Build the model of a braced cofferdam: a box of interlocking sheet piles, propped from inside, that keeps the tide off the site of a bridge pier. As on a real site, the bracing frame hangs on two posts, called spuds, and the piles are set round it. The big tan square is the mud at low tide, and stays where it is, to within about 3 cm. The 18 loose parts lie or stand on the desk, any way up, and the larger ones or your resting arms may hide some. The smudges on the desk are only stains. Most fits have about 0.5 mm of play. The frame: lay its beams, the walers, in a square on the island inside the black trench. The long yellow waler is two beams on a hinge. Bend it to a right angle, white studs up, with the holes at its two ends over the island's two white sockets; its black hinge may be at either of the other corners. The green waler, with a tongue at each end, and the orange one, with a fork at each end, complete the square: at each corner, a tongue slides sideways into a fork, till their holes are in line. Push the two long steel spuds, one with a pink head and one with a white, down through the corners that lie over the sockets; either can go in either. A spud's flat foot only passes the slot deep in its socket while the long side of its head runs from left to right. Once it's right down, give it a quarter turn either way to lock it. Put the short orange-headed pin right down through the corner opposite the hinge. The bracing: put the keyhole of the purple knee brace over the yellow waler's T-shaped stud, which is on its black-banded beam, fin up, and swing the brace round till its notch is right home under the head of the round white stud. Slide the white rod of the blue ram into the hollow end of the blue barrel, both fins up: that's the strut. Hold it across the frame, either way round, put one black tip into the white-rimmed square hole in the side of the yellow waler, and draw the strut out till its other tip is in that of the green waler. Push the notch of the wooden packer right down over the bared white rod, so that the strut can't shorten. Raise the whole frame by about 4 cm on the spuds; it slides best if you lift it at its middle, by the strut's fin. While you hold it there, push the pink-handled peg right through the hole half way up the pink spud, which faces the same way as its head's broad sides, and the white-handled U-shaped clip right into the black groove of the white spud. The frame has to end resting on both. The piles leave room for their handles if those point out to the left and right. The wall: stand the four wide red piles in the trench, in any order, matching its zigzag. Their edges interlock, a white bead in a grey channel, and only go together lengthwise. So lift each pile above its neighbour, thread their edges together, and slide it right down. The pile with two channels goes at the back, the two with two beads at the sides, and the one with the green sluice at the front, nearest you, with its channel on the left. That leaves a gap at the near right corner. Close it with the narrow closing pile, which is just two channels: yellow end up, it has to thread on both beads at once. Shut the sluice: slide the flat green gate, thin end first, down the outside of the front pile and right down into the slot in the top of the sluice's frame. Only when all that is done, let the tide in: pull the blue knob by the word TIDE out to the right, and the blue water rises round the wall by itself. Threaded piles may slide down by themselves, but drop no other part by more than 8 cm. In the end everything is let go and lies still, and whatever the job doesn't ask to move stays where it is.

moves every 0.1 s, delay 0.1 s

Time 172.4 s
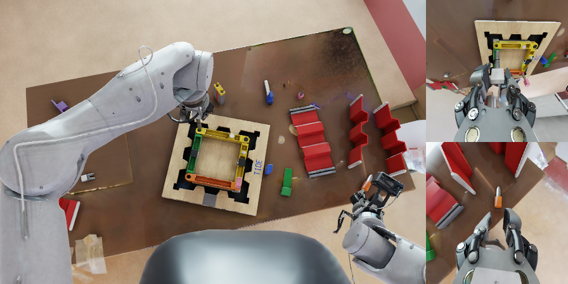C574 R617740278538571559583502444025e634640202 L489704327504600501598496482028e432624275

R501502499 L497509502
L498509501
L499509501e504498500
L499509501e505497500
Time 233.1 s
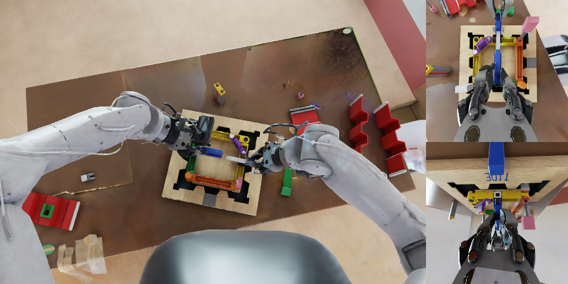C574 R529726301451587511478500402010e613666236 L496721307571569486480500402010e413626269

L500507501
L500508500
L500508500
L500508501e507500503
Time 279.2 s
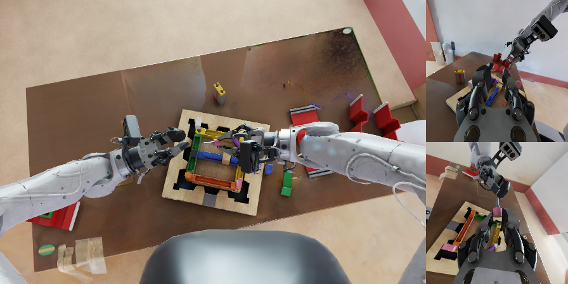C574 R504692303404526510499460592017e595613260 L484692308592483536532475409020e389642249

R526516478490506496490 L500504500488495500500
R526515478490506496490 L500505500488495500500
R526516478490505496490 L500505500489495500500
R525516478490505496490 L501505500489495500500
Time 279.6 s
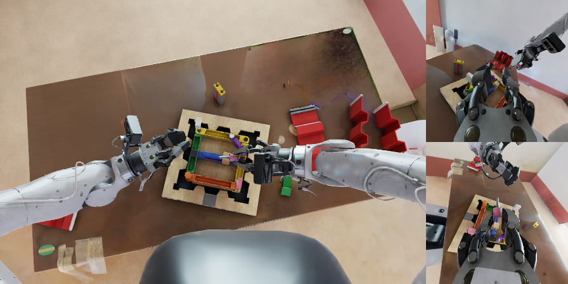C574 R514699295407534513503472596017e601610256 L484695308588490546538459417020e387641247

R526516478490506496490 L501505500488495501500
R526516478491506496490e517500486 L501504500488496500500
R524520480490506496490e515503488 L500503500488496500500
R522523481490506496490 L500505500488495500500
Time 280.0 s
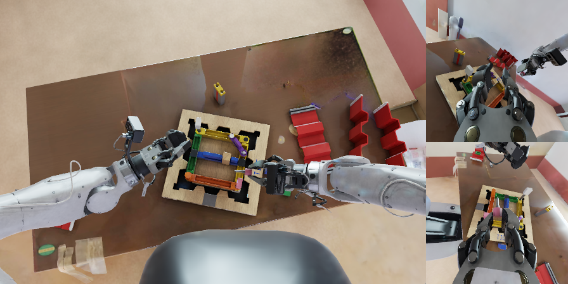C574 R525706287410542515509485598017e606609252 L484697309585499553544446428020e385639246

R520524482490505496490 L501504500489495500500
R513530486491504497490 L502505499488495500500
R506536492492504497490 L501504500488495500500
R503539495493504497490 L501504500488495500500
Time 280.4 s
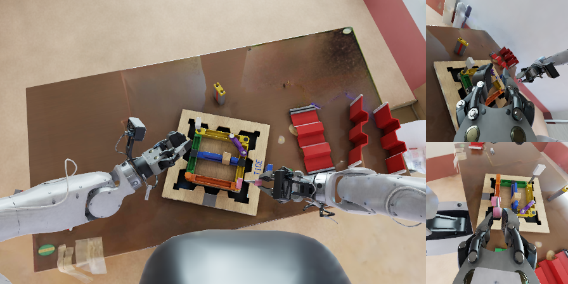C574 R531716282414548515515496599017e609613251 L484699309581509558549434443020e384638244

R501539496496502499490 L501504501488495500500
R500540497 L502504501487495500500
R499535497 L502502501489496500500
R498528497 L502502501488495500500
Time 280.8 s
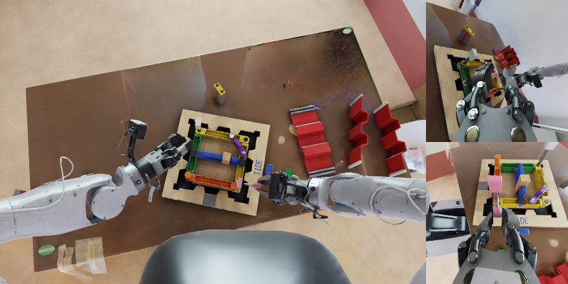C574 R532730282415550516518500598017e606623255 L485702309576520562553425460020e383636244

R499523497 L502505501485493500500
R499514497 L503505501483492500500
R499506497 L503505501483493500500
R498501499 L504504501483493499500
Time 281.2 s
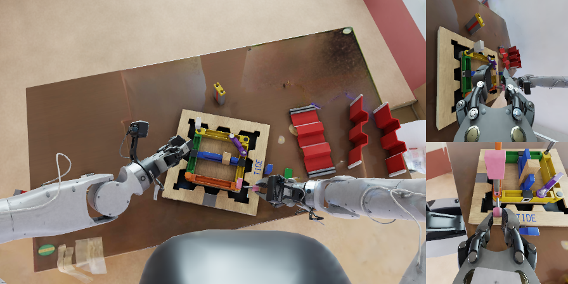C574 R532737281415550515518500598017e605630257 L485706309569535563556419484020e383635244

L504504501483493500500
L505504501483493500500
L505503502484493499500
L505504501484493499500
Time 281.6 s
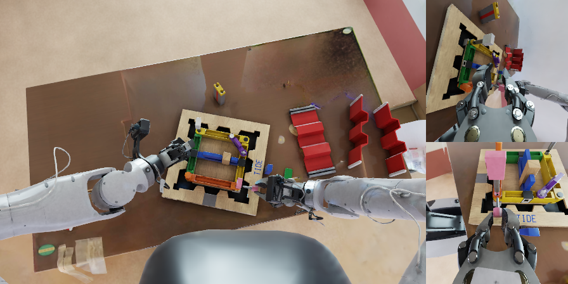C574 R532738281415550515518500598017e605630257 L485709309562551559556418512020e384634245

L504505501483493500500
L504505502483493500500
L503504504483493500500
L503505503483493500500
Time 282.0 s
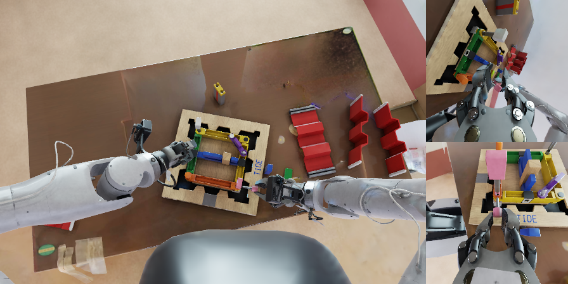C574 R532738281415550515518500598017e604630257 L486712308557565550552424539020e386633248

L503504504484493500500
L503505504484493500500
L503505504484492500500
L503505504483492500500
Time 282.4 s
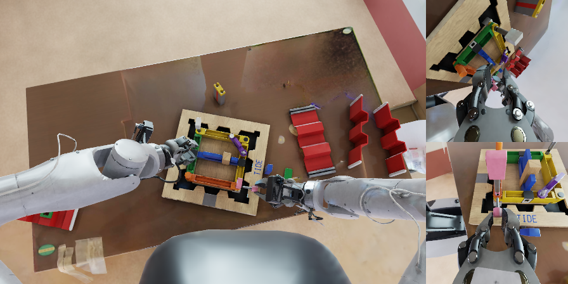C574 R532738281415550515518500598017e604630257 L487716308553577537547438563020e390633252

L503506504483492501500
L503505505483492501500
L503505504483493500500
L502506504484492500500
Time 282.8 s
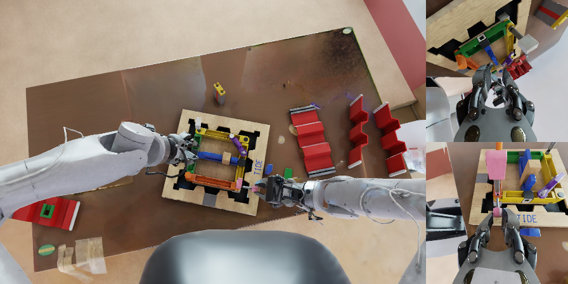C574 R532738281415550515518500598017e604630257 L488719308549585521539457582020e394633257

L502506504484492500500e516497513
L503507503483492501500e518497514
L502507504483492501500
L502508503483493501500
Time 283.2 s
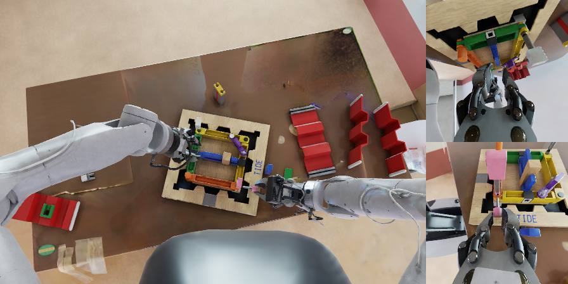C574 R532738281415550515518500598017e604630257 L489721308548588504529480594020e400633262

L502508502483493501500
L503508503490495501500
L503509502497498501500
L503509500e508496505
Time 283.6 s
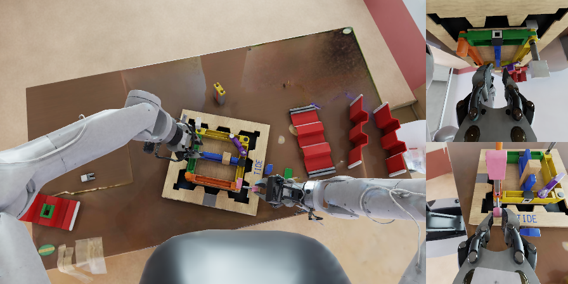C574 R532738281415550515518500598017e604630257 L491724308548587492521497598020e406634265

L503508500e508495505
L501507501500499501500
L502507501
L502505501
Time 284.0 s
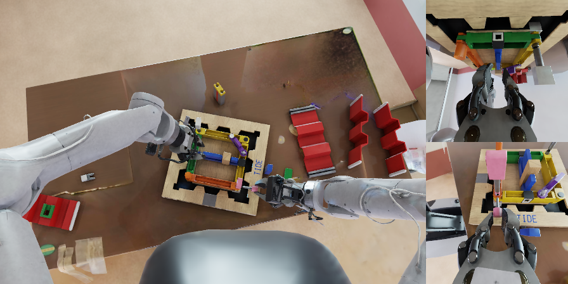C574 R532738281415550515518500598017e604630257 L492726308548587491521498598020e409634267

L500503501
hold
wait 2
L501497501501500504507
L504492500501500508507
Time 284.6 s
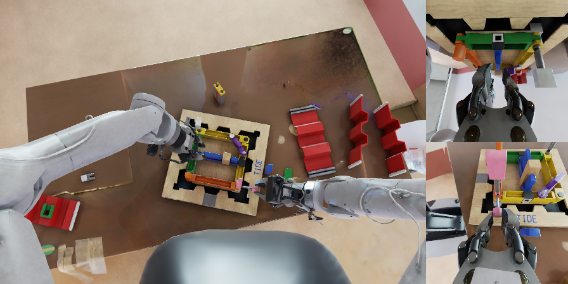C574 R532738281415550515518500598017e604630257 L492727308547588491520499598021e410633267

L509485498502500511500
L510484498504501513500
L511490497504501512500
L511496497503501510500
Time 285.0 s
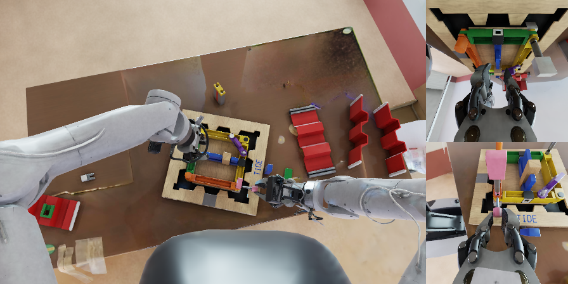C574 R532738281415550515518500598017e604630257 L494723308532595495520499598026e415628270

L508500497501501507500
L505502499
L502505501
L501507501e499512499
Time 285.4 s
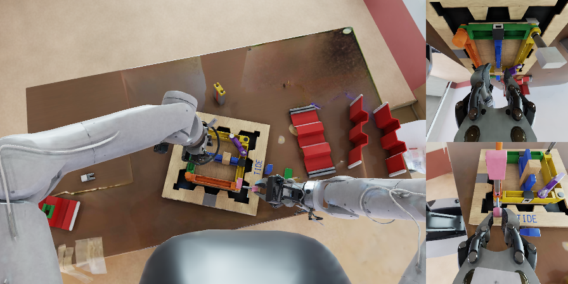C574 R532738281415550515518500598017e604630257 L497723307524597496521499598026e420627272

L502508500e499514499
L502505499
hold
hold
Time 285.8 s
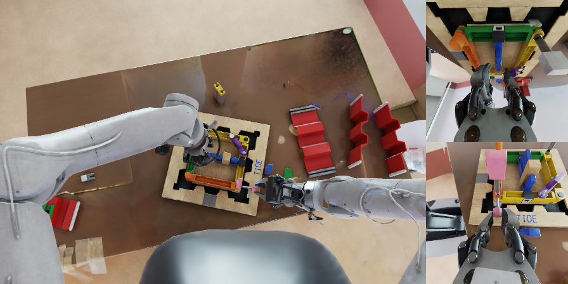C574 R532738281415550515518500598017e604630257 L497726307524597495521500598026e420631272

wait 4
L502507500
L504515500
L505512499
L503511498
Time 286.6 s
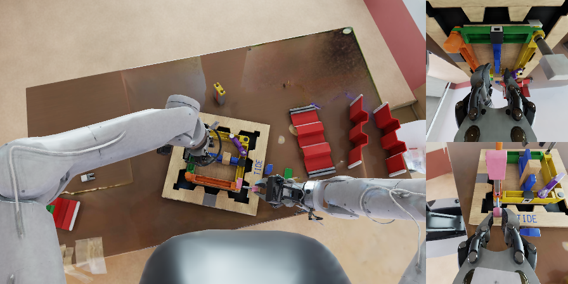C574 R532738281415550515518500598017e604630257 L498729307524597496520499598026e421632272

L503511499e501512499
L503513498500500499500e501513499
L504510498
L503505499
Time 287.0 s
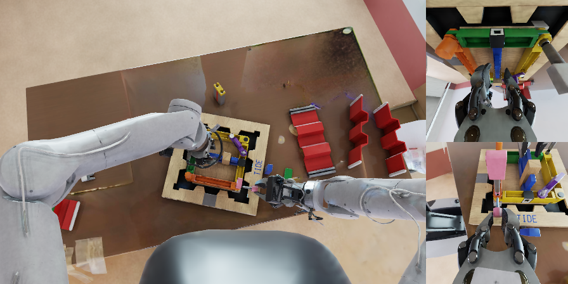C574 R532738281415550515518500598017e604630257 L499733307524597496520499598026e422636272

L502505499
L502507499
L502509498
L502508498
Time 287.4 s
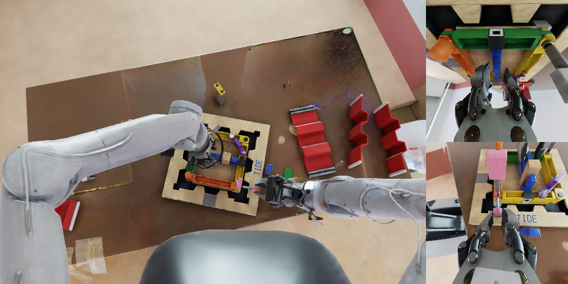C574 R532738281415550515518500598017e604630257 L500735307525597496520498598026e423637272

L502505499
L501502499
Le499505499
Le498504499
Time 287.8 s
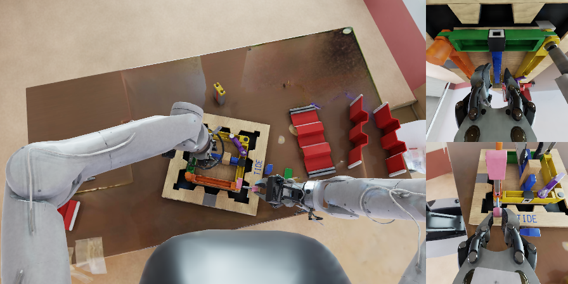C574 R532738281415550515518500598017e604630257 L500737307525597496520498598026e424639272

hold
hold
hold
L501500499500500500474
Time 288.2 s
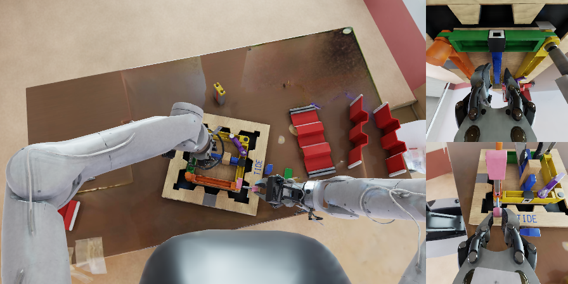C574 R532738281415550515518500598017e604630257 L500737307525597496520498598026e424639272

L500500499500500500474
L500500500500500500485
L500500500500500500491
L500500500500500500491
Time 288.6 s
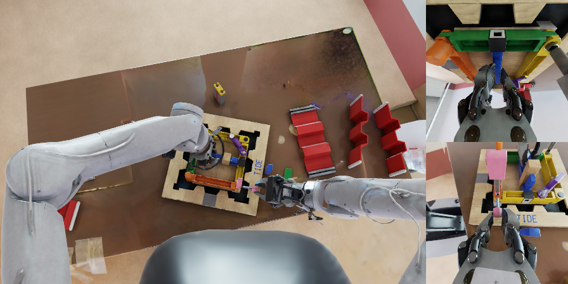C574 R532738281415550515518500598017e604630257 L500737307525597496520499598011e424639272

L500500500500500500491
L500495500
L500490500
L501487501
L501487501
L501486501
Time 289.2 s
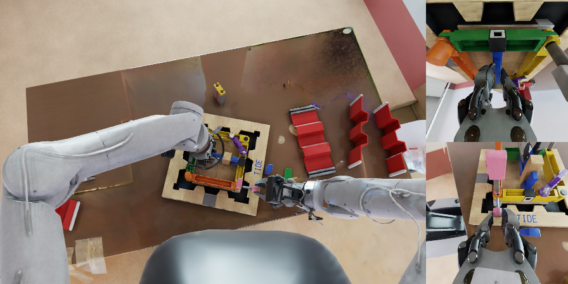C574 R532738281415550515518500598017e604630257 L500734306525597496520499598011e423638272

L501486501
L501485502
L501486501
L501485501e495500499
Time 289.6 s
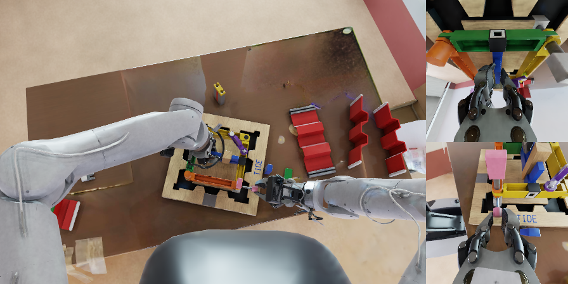C574 R532738281415550515518500598017e604630257 L500729306524597496520499598011e422636272

L501486501e495501498
L502491502
L501495501
L501497501
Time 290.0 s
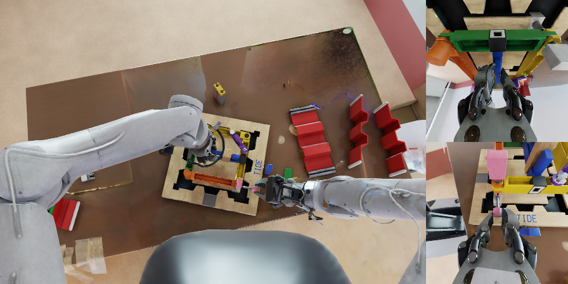C574 R532738281415550515518500598017e604630257 L500726306524597496520499598011e420635271

L501497501
L502497501
L502497501
L501498501
L501498501
L501498501
L501498501
L502498501
L501498501
L501498501
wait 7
R498500500499500498505
R496500500498501496500
R494498500499501497500
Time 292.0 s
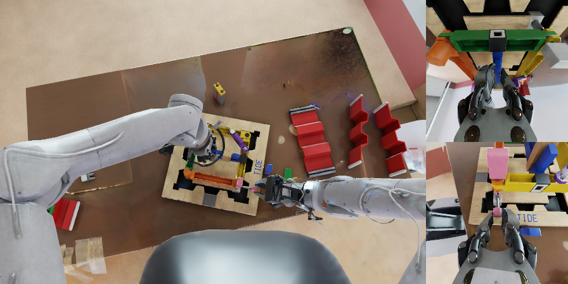C574 R532738281416552515518501598017e604630258 L500725307525597496520499598011e420635271

R493498501
R493499502
R493499502
R493500501
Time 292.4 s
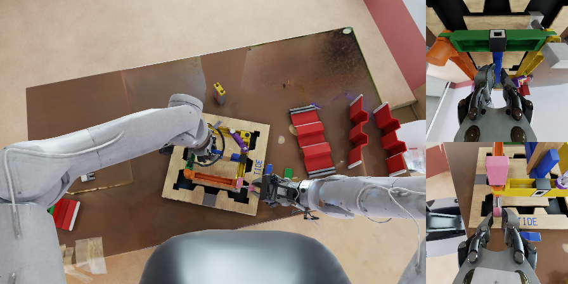C574 R529738281417554516519501598018e603629258 L500725307525597496520499598011e420635271

R492500500
R491500501
R492500501
R492500501
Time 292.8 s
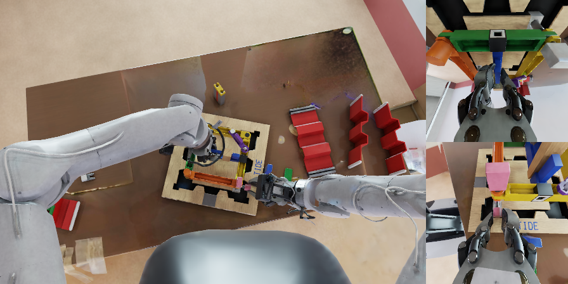C574 R526738282417554516519501598018e602629259 L500725307525597496520499598011e420635271

R492500501
R495500501
R498500500
hold
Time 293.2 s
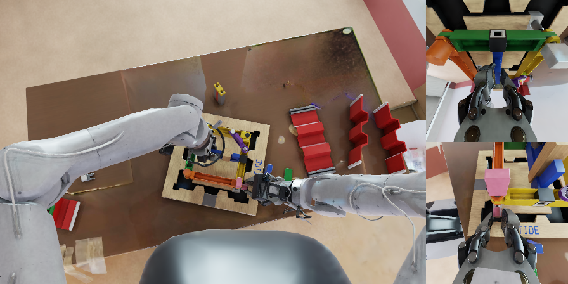C574 R524738282417554516519501598018e601629260 L500725307525597496520499598011e420635272

hold
R499499500500500500514
R499499500500500500509
R499500500500500500505
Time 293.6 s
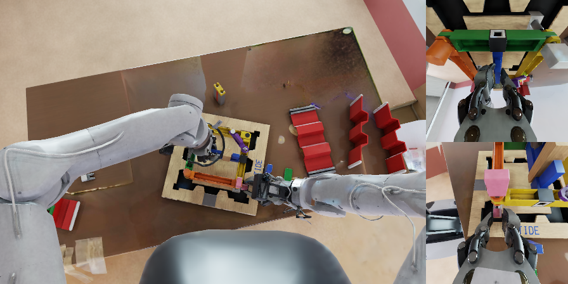C574 R524738282417554516519501598024e601629260 L500725307525597496520499598011e420635272

hold
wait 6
R506496499 L500502500
R510492498 L500504500
R508493499 L500504500
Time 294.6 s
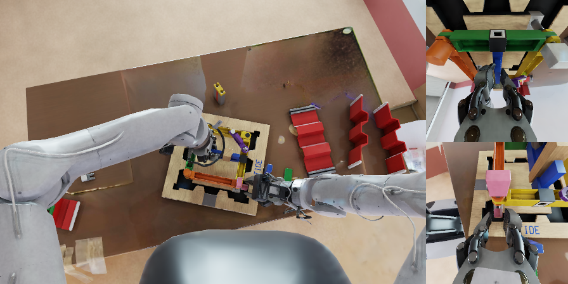C574 R525737282417554515519501598026e601629260 L500725307525597496520499598011e420635272

R507492500 L499504500
R508492499 L499504500
R509492500 L499505500
R506494500 L499504499e499509498
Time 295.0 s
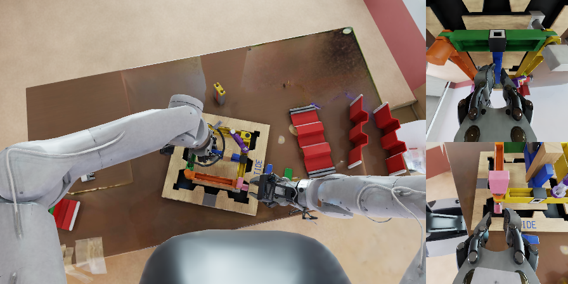C574 R528735281417554515519501598026e603626258 L501726307525597496520499598011e420636271

R505494500 L499503499e498509498
R505494500
R506493500
R506494500
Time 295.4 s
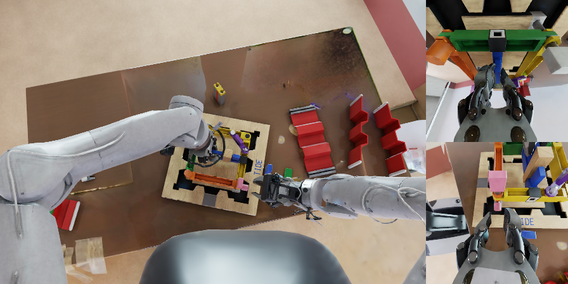C574 R530733281417554515519501598026e604624257 L501727306525597496520499598011e420638271

R504496500
R502497500
R500498500
R500498501
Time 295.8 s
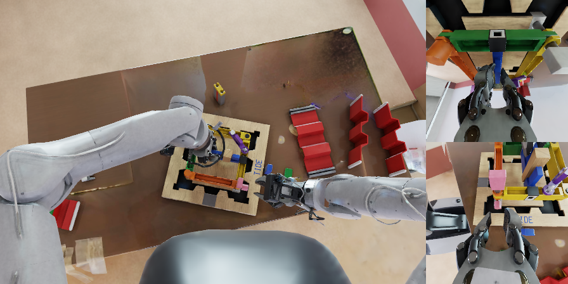C574 R531732281417554516519501598026e605623256 L501727306525597496520499598011e420638271

hold
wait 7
L500500500500500500514
L500500500500500500512
L500500500500500500509
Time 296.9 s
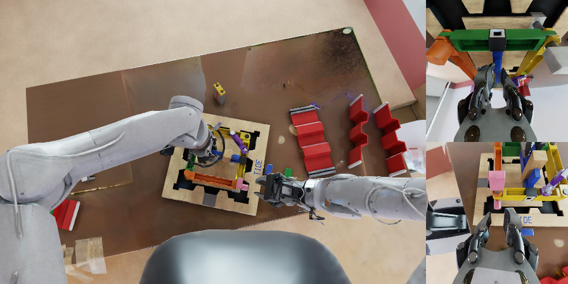C574 R531732281417554516519501598026e605623256 L501727307525597496520499598016e420638271

hold
hold
hold
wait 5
R504494500501496500500 L496487501500500500511
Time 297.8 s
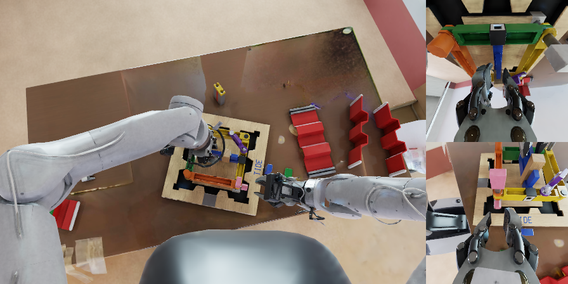C574 R531732281417554516519501598026e605623256 L501727307525597496520498598021e420638271

R508487499503493500500 L493473501500500500511
R507486504507489498500 L484475502503507500508
R502487504509485498500 L476484500506514500500
R499488505510483498500 L471495498507516500500
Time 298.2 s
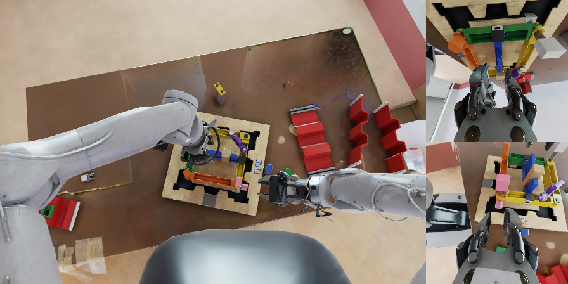C574 R533727280416553508506495600026e605619256 L496720306524597497528496596032e415634270

R499489504510483497500 L471500496507517500500
R499489504510483497500 L472503495507517500500
R498488504510482498500 L472504495507517500500e479489489
R497489506509482498500 L473504495507517500500e481485490
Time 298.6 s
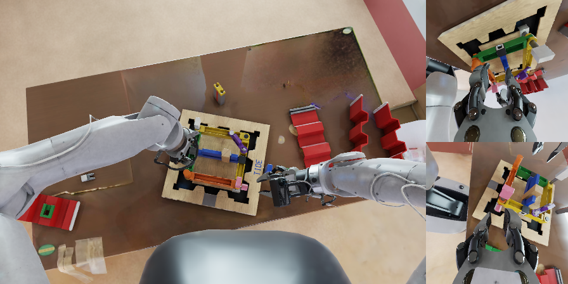C574 R532722281417555494481482596026e600615258 L484720305524597501551486585032e405633265

R495490507509483498500 L469504496507517502500
R494490507510483498500 L470505495507517501500
R493491507510482498500 L471505495507517500500
R492492508510482498500 L471506494506517501500e486479489
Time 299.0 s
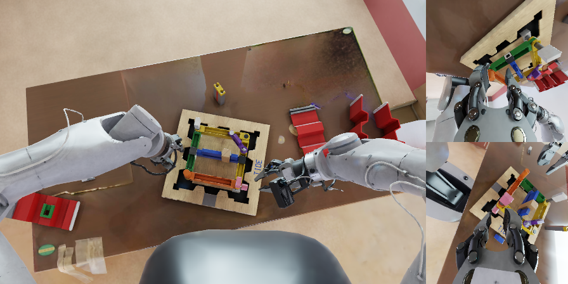C574 R531719282420558482460472587026e596612260 L474721304523597506569479570032e397629260

R491493509511482498500 L471505494507517501500e490473491
R491494509510482498500 L469503497508517502500
R490495509510482498500 L469504496507517501500
R489497510510482498500 L471504495507517501500
